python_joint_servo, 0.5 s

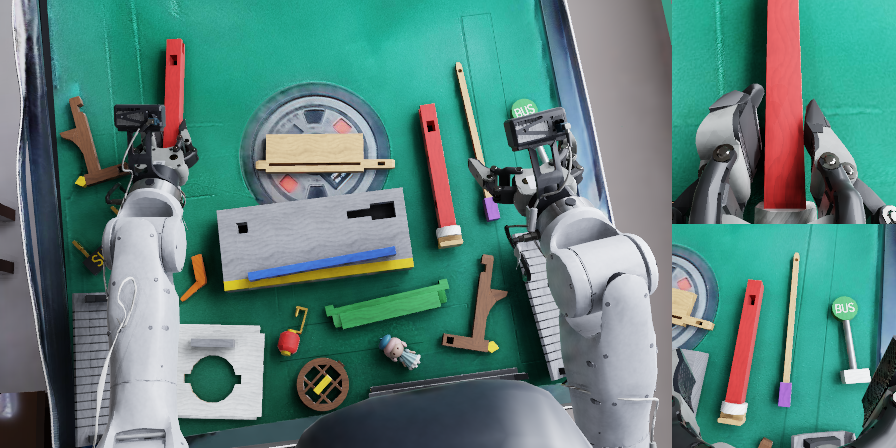R joints -89 -80 93 -126 -77 -2 64, 455 -240 188, 79 12 -60, 13 -99 -3, 121. L joints 65 -84 -84 -61 82 -5 -19, 600 247 20, 84 -10 -53, -12 -99 1, 26. Camera 216 33 1147, 17 -2 -98, -13 -99 0
right.servo_j([-1.555, -1.398, 1.618, -2.193, -1.340, -0.039, 1.122])
right.gripper.move(0.121)
left.servo_j([1.133, -1.468, -1.468, -1.072, 1.430, -0.094, -0.325])
left.gripper.move(0.026)

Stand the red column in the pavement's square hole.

left.servo_j([1.130, -1.471, -1.467, -1.072, 1.432, -0.090, -0.328])
left.gripper.move(0.000)
